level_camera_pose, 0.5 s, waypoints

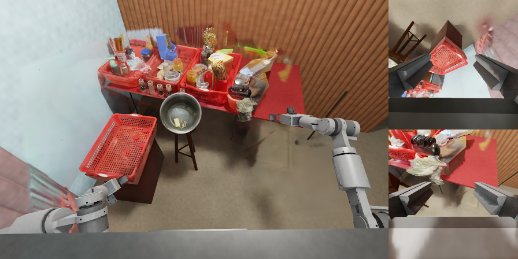R 428 728 649, -2 67 74, 100 0 3, 74. L -358 740 276, -30 87 40, -80 0 -60, 74. Base. Camera 946, -2 79 61, 100 2 0
R607682412498567574600500503074 L410685319470587540420500440074 B500500500

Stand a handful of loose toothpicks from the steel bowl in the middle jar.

B523508472
